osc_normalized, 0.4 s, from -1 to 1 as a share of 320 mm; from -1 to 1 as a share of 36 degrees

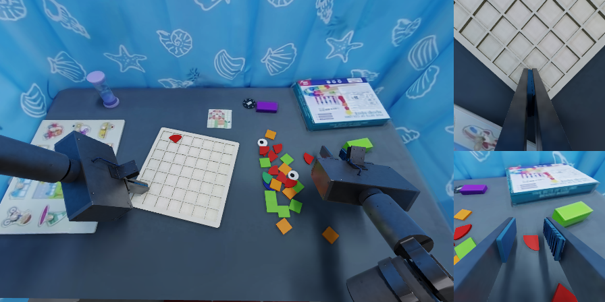R 441 -212 41, 82 -10 -57, -12 -99 -1, 37. L 355 236 19, 18 -29 -94, -87 -50 -1, 0. Camera 199 48 468, 50 -1 -87, 1 -100 1

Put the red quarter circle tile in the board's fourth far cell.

[-0.002, -0.002, -0.027, 0.004, 0.004, -0.007, 0.03, 0.000, 0.000, 0.000, 0.000, 0.000, 0.000, 1.00]
